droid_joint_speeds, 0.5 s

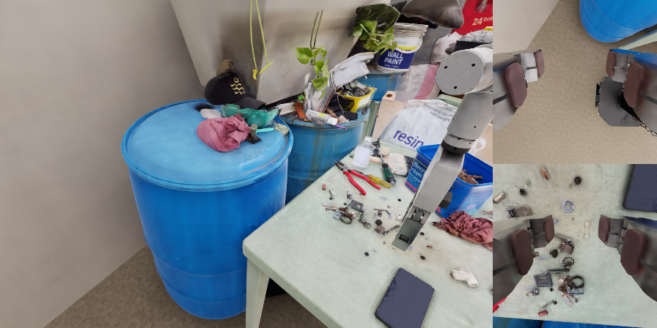R joints 44 69 115 82 143 -62 -27, 486 -437 47, 2 -1 -100, -74 68 -2, 75. L joints -80 22 18 -103 55 -124 136, 267 511 272, 30 -2 -96, 0 -100 2, 102. Torso joints 24. Base. Camera 56 -1 578, 83 0 -56, 0 -100 0

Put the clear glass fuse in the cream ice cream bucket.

[-0.07, 0.03, 0.05, 0.03, -0.02, 0.06, 0.08, 0.43, 0.00, 0.00, 0.00, 0.00, 0.00, 0.00, 0.00, 0.00, 0.000, 0.000, 0.000, 0.000]
